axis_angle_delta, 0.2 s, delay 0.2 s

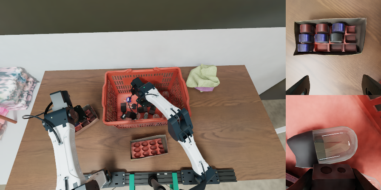R 456 27 42, 24 -5 -97, 71 -67 21, 41. L 281 382 241, 31 28 -91, 59 -81 -5, 60. Camera 46 59 916, 46 -2 -89, -3 -100 0

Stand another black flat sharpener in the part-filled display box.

right position: -0.3 0.0 0.2; rotation: 0.21 0.95 -0.23 0.5; gripper: 3.2
left position: 0.0 -0.2 0.2; rotation: 0.43 -0.26 -0.86 0.8; gripper: 6.3
